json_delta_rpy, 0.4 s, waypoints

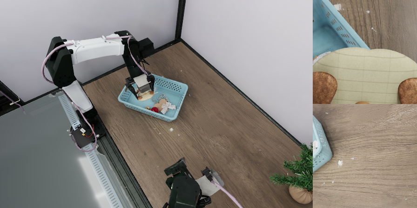R 189 -173 242, 69 40 -60, 10 -88 -46, 94. L 260 205 167, -1 -54 -84, -99 10 -5, 72. Camera 29 -214 832, 31 44 -84, 82 -57 0

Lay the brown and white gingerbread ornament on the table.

{"right": {"position": {"x": 0.0, "y": 0.0, "z": 0.2}}, "left": {"position": {"x": -124.0, "y": -54.0, "z": -8.2}, "rotation": {"roll": 15.5, "pitch": -1.3, "yaw": -11.8}, "grip": 0.72}}
